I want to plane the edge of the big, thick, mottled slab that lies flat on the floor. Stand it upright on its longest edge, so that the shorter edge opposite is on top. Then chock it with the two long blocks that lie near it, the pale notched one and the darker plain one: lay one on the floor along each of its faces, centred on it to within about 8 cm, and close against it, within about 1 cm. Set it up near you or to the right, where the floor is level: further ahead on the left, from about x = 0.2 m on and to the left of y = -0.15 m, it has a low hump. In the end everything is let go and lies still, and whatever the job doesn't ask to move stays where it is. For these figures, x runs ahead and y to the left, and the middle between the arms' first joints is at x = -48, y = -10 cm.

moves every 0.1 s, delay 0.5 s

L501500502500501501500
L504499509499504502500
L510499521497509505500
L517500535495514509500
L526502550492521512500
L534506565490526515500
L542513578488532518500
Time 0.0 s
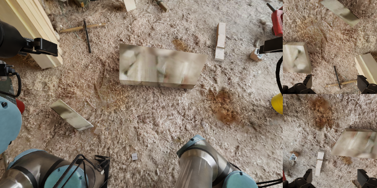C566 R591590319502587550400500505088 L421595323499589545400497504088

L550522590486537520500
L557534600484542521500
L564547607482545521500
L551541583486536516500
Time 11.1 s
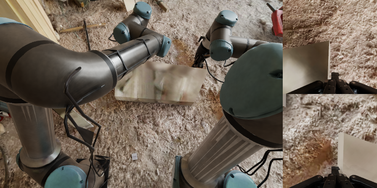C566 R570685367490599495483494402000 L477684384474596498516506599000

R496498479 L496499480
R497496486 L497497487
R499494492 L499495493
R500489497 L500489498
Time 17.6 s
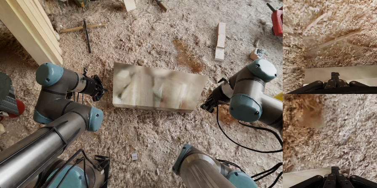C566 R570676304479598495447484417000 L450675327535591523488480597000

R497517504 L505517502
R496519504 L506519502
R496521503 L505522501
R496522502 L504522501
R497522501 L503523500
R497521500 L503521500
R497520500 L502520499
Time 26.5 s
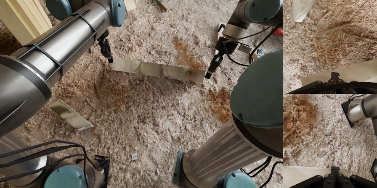C566 R571652333469576443451436441001 L460651354521589460486543589000

R503495521 L508494521497500500500
R503495522 L508495522497500500500
R503496521 L508495521
R503497522 L508496522497500500500
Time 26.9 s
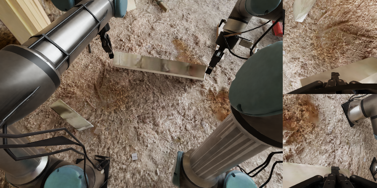C566 R572650337469575442451435442001 L461649359520588457486546588000

R503497522 L508497522
R503498523 L508497523
R503498521 L508498521498500499500
R503499522 L508499522
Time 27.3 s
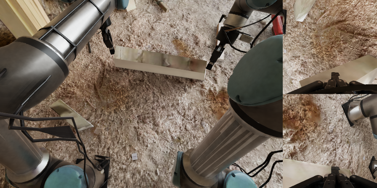C566 R573649342468574441451434443001 L462647364520587455486548586000

R503500521 L508499521498500499500
R503500521 L508500521
R502501519 L507500520
R502501518 L507501518
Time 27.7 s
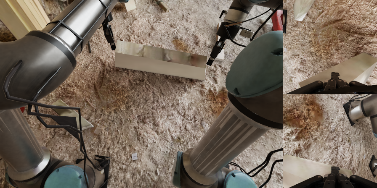C566 R574648348468574441451434443001 L464646370520586453485550585000

R502502517 L507501517
R502502516 L506501515
R501502514 L506502514
R501502513 L506502513
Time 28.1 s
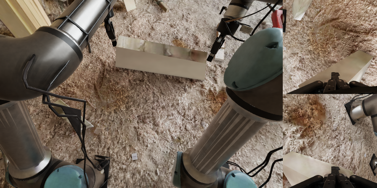C566 R575647353468574441451434443001 L465646375520586452486551585000

R501502510 L505501509
R505499506500499500540 L499498508499500500540
R510495503500499500540 L494495506499500500540
R514492500500499500540 L489491506499500500540
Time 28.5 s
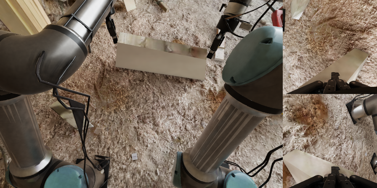C566 R575647357468574441451434443001 L465646379520585452486551585000

R518490499500500500540 L484490506499500500540
R515492498500500500540 L486493505500499500540
R511495499500500500540 L490495504500499500540
R506497499500500500540 L494498502500500500540
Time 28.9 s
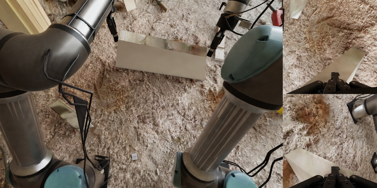C566 R576648359468574441451434443001 L466646382520585452486551585000

R504498500500500500540 L496499501500500500540
R502499500500500500539 L498500501500500500540
R501499500500500500525 L499501501500500500534
R501499500500499500512 L499501501500500500519
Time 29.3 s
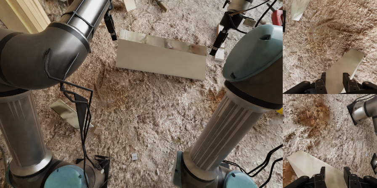C566 R579646359468575441451434443040 L463644383520585451486552584038

R500500500500499500508 L500501500500500500509
L500501500500500500506
hold
hold
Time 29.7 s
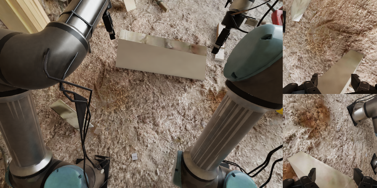C566 R580645359468575441451434443078 L462643383520585451485552584073

hold
hold
hold
hold
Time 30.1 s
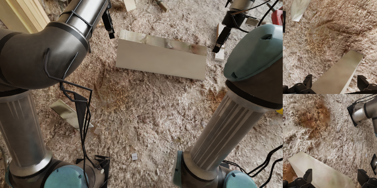C566 R581645359468575441451434442088 L462643383520585451485552584087

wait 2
L498499499
L492500496501502499500
L484501492503504497500
L472502486505507495500
L461504478508509493500
L451507469510512491500
L442510459512514490500
L435514449513517490500
L429519438515519489500
L427523428516520489500
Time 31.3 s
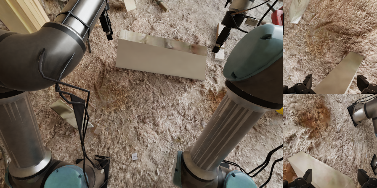C566 R580645359469575441452434442088 L459644382520586452489550586087

L426528418517521490500
L427533409517522490500
L431538402518523491500
L436541396518523492500
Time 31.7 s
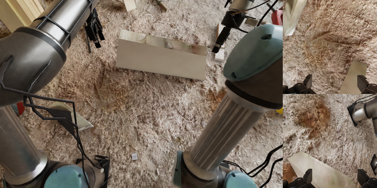C566 R580645359469575441452434442088 L446647372522588458502543590087

L442544393517523494500
L449546393516522495500
L456546396515521496500
L463545401514520497500
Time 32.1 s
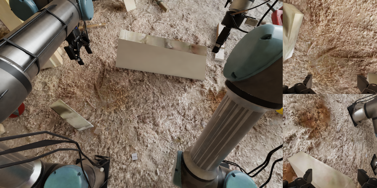C566 R580645359469575441452434442088 L429653354523591466521529593087

L470542410513518498500
L477538422511515499500
L483531436509512499500
L488523453506509500500
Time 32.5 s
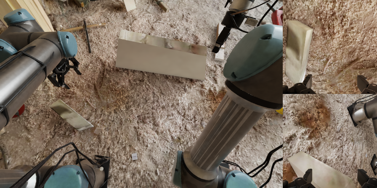C566 R580645359469575441452434442088 L415663329523594475540514590087

L493515470504506500500
L496509483502503500500
L498504492
L499502496
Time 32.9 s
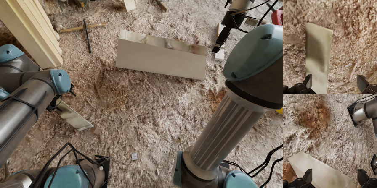C566 R580645359469575441452434442088 L407674306522596482554504584087

hold
hold
R502501502500501499500
R506507509501504496500
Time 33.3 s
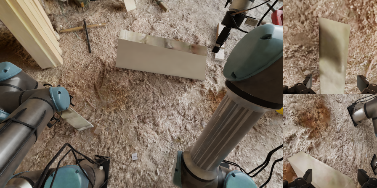C566 R580645359469575441452434442088 L405678298521597484559500581087

R513515520502508492500
R521525534504513486500
R530535547506518482500
R538543560508523477500
R546549570510528474500
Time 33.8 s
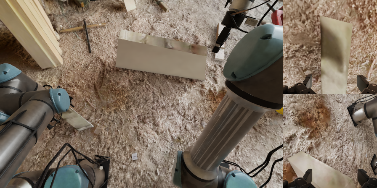C566 R580645359469575441451434442088 L405678297521597485559500581087

R552553579511533472500
R557555584513537471500
R561554588515540472500
R562553588516542473500
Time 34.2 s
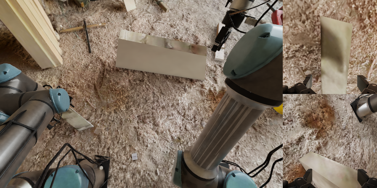C566 R585650366471579446440441446088 L405678297521597485559500581087

R563549587517542475500
R561545583517542477500
R558540576517540480500
R552534568517537483500
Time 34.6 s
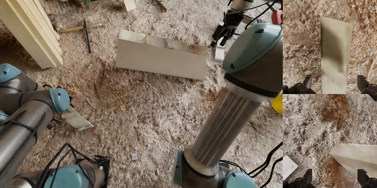C566 R596662384478589461417462460088 L405678297521597485559500581087

R546528558515533486500
R537522547513527489500
R528516534510520493500
R518511522506513495500
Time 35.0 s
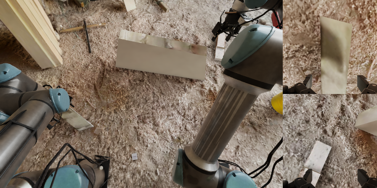C566 R610674405488597480402486488088 L405678297521597485559500581087

R511507512504507498500
R506504506502504499500
R503503503
R501502502
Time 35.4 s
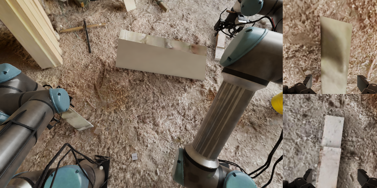C566 R621681420497600495401498515088 L405678297521597485559500581087

R501503501
R500502501
hold
hold
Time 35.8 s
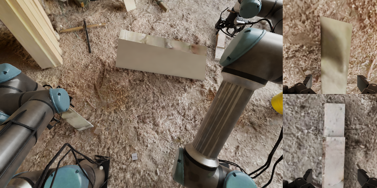C566 R624682424500600500403500522088 L405678297521597485559500581087

hold
hold
hold
R501505499 L498505502
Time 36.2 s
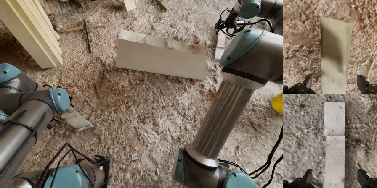C566 R625683424500600500403500523088 L405678297521597485559500581087

R501511499500502500500 L497511503
R502517499 L496517505
R502516499 L496515504
R501516499 L497515503
R501515499 L498515501
R500515499 L499515501
R500514499 L499515500
R500513499 L500514500
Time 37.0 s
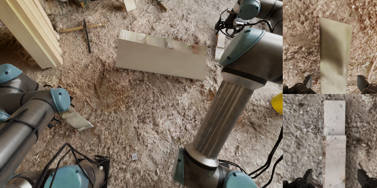C566 R625685425500600500403500524088 L405680298521597485559500581087

R500512499 L500514500
R500512499 L500514500
R500512499 L500514500
R500509499500501500460 L500511500500500500460
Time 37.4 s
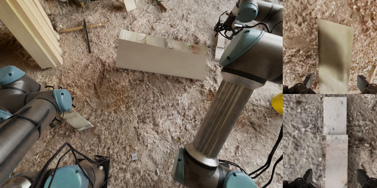C566 R625688425500600500403500525088 L404684298521597485559500581087

R500507499500501500460 L500508499500500500460
R500504499500501500460 L500505499500500500460
R500503500 L500502499
R500502500499500500460 L500501500500500500460
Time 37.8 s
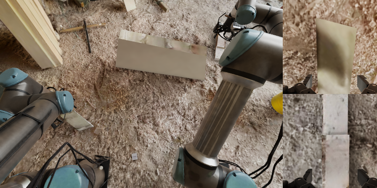C566 R625691425500600500403500525088 L404687298521597485559500581087

R500501500499500500460 L500501500500500500460
R500501499499500500460 L500501500500500500460
R500500499500500500460 L500500500500500500460
R500500500500500500460 L500500500500500500460
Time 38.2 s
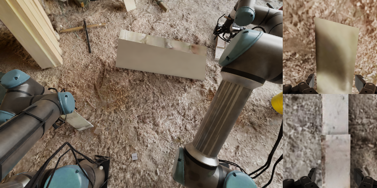C566 R625692424500600500403500526069 L404689298521597485559500581073

hold
hold
hold
hold
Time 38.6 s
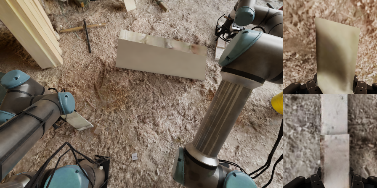C566 R625693424500600500403500526050 L404689298521597485559500581061

R500496500 L500496500
R500492500 L500492500
R500487500 L500486500
R500481499 L500481501
R500475500 L499478501
R501471501 L500476501
R501470501 L500475501
R501474501 L500478501
R501479501 L500484501
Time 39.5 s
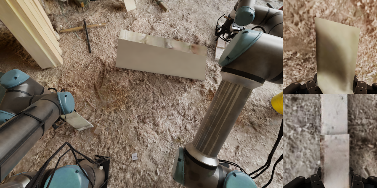C566 R625692424499600499403500526050 L404688298521597484559500581061

R500485501 L500489501
R500489501 L500494501
R500492501 L500496501
R500493501 L500498501
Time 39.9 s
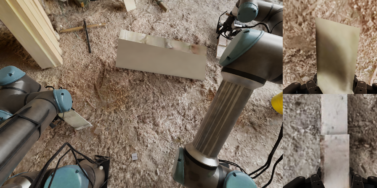C566 R625687424499600499403499526050 L404683298521597484559500581061

R500494501
R500495501
R500496501
R500498501
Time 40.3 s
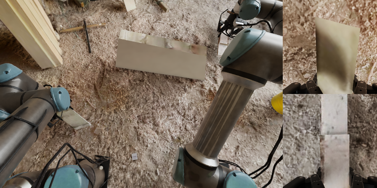C566 R625685424499600499403499526050 L404680298521597484559500581061

hold
hold
hold
hold
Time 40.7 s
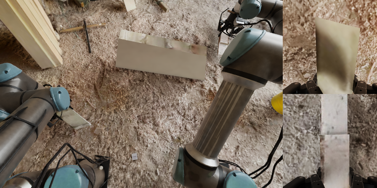C566 R625683424499600500403500526050 L404680298521597485559500581061

L501500502
L506500509500499500490
L513499520500498501490
L524499534501496502490
L536499547501494503490
L550499559502491503490
L564499568502489503490
L580500574502488503490
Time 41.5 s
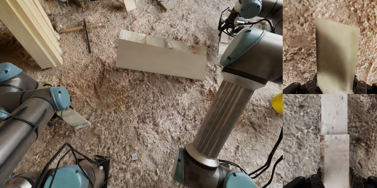C566 R625683425500600500403500526050 L405680299521597485559500581061

L595501576502487502490
L610502574502486502490
L589502555501489501490
L599503550501489500490
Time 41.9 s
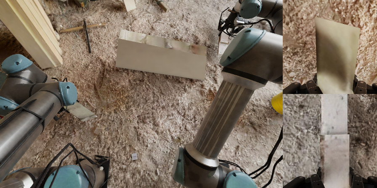C566 R625683425500600500403500526050 L412679309519597486555501584061

L609504544501488499490
L626506541501487499490
L603505530501490499490
L611506523500489498490
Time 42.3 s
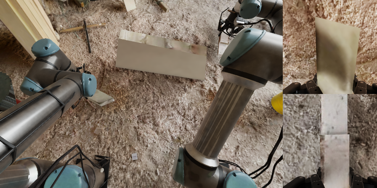C566 R625683424500600500403500526050 L432679327518598490546501589061

L614507515500489498490
L623508509499489497490
L626509502499489496490
L620509495498490496490
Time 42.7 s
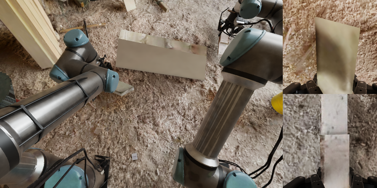C566 R625683424500600500403500526050 L457680339519598493537500593061

L607508490498491496490
L588507488498492497490
L565506489499494498490
L542504492499496499490
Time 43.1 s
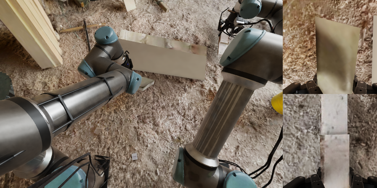C566 R625683424500600500403500526050 L484681345521598495528499596061

L524503495
L512502498
L505501499
L502501500
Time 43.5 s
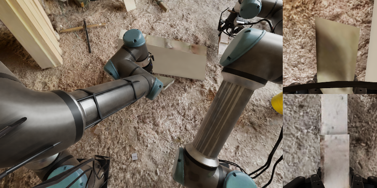C566 R625683424500600500403500526050 L510683344524597495520500598061

hold
hold
R496500500500498500490
R486500500500494500490
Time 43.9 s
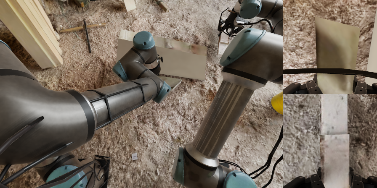C566 R625683424500600500403500526050 L518684342525597495518500598061

R469500501500486500490
R449500501500477500490
R428501501500467499490
R409502498500459500490
R393503494500451500490
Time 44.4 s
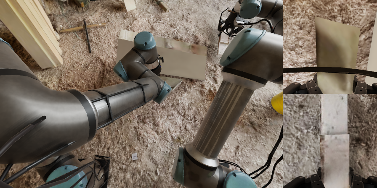C566 R625683424500600500403500526050 L519684342525597495518500598061

R381503488500445500490
R372504481500441500490
R400503483501453500490
R398503478501452500490
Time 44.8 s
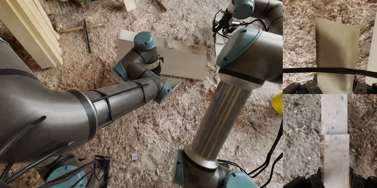C566 R614684424499600500400500509050 L519684342525597495518500598061

R397503472501450500490
R390504465500446500490
R387505459500443500490
R391505456500444500490
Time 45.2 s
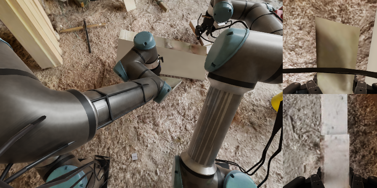C566 R587685422500600499406499467050 L518684342525597495518500598061

R401505455500448500490
R414504458500454500490
R431503463500463500490
R450502472501472500490
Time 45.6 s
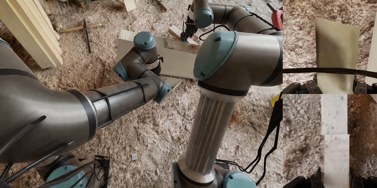C566 R563686415500600500427500431050 L518684342525597495518500598061

R468501481501482500490
R481500489501490500490
R490499494500495500490
R495499497
